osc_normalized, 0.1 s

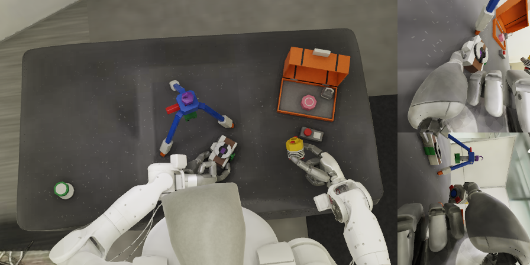R 328 -295 124, 41 91 -12, -61 36 70, 44, tips -52 -71 198, -49 -124 197, -23 -77 97, -4 -81 91, 15 -88 82. L 360 -60 27, 76 -56 -31, -59 -81 2, 59, tips -51 65 200, -50 137 199, -21 75 100, -1 76 94, 18 83 84. Camera 75 26 1538, 24 -2 -97, -10 -100 0

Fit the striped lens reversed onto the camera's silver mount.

[0.016, 0.036, 0.010, 0.077, 0.070, -0.042, 0.34, 0.000, 0.000, 0.000, 0.000, 0.000, 0.000, 0.000, 0.000, 0.000, 0.000, 0.000, 0.000, 0.000, 0.000, 0.000, 0.000, 0.000, 0.000, 0.000, 0.000, 0.000, 0.13, 0.000, 0.000, 0.000, 0.000, 0.000, 0.000, 0.000, 0.000, 0.000, 0.000, 0.000, 0.000, 0.000, 0.000, 0.000]
